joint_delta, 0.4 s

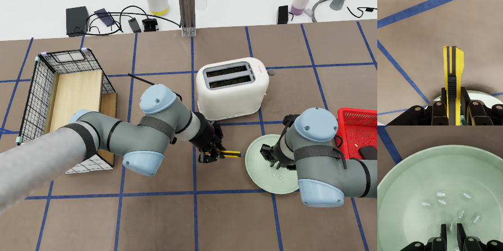R joints 86 -86 137 -143 -91 24, 390 -261 24, 0 1 -100, -47 -88 0, 16. L joints -114 -110 -113 -45 58 -95, 415 -85 85, -16 -48 -87, 95 -32 0, 20. Camera 173 -23 799, 43 4 -90, -2 -100 -6

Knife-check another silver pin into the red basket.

R499511504486500499498 L500500500500500500480
